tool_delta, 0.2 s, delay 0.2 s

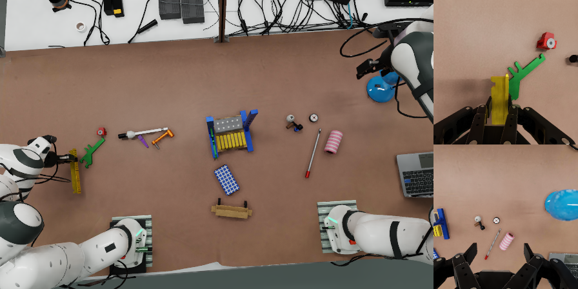R 558 815 369, 0 100 -7, 99 0 11, 88. L -701 1137 84, 23 97 3, 96 -23 16, 33. Camera 1203, 0 99 14, 100 0 0

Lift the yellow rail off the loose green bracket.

L391429479500496513467
